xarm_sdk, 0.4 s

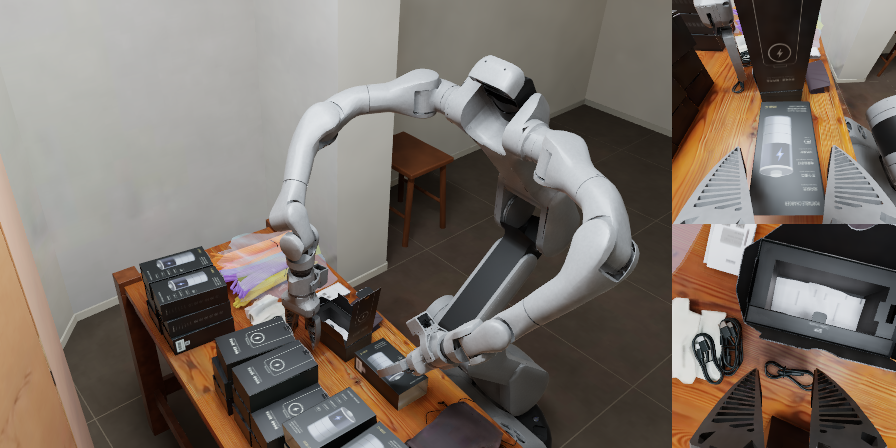R 495 -144 51, 0 -1 -100, -35 94 -1, 71. L 363 110 96, 2 -66 -75, -100 -4 0, 113. Base. Head 0 49. Camera 1180 1017 1353, -47 -68 -56, -83 56 0
right.set_servo_cartesian([495.4, -143.9, 51.1, -179.4, -0.2, -159.8])
right.set_gripper_position(505)
left.set_servo_cartesian([363.4, 110.5, 95.9, -180.0, -41.6, -87.9])
left.set_gripper_position(803)
base.move(0.0, 0.0, 0.0)
head.move(0.0, 49.2)

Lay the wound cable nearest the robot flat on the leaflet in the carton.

right.set_servo_cartesian([499.1, -143.1, 48.8, -179.8, 0.0, -170.6])
right.set_gripper_position(671)
left.set_servo_cartesian([363.3, 110.4, 95.8, -180.0, -41.6, -88.0])
left.set_gripper_position(811)
base.move(-0.1, -0.1, 0.0)
